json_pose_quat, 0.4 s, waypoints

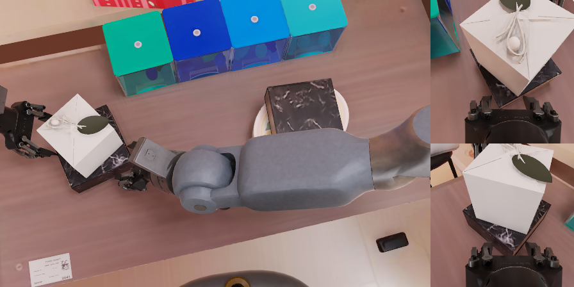R 434 211 39, 34 55 -77, 86 -51 1, 60. L 493 341 46, -7 -41 -91, -99 17 0, 60. Camera 203 48 958, 26 -3 -97, -12 -99 0
{"right": {"position": [0.434, 0.211, 0.039], "rotation": [0.164, -0.816, -0.466, -0.299], "gripper": 0.060}, "left": {"position": [0.493, 0.341, 0.046], "rotation": [0.161, 0.631, -0.747, 0.136], "gripper": 0.060}}

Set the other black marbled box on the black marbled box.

{"right": {"position": [0.436, 0.223, 0.077], "rotation": [0.176, -0.813, -0.462, -0.308], "gripper": 0.059}, "left": {"position": [0.493, 0.325, 0.074], "rotation": [0.170, 0.622, -0.750, 0.145], "gripper": 0.059}}
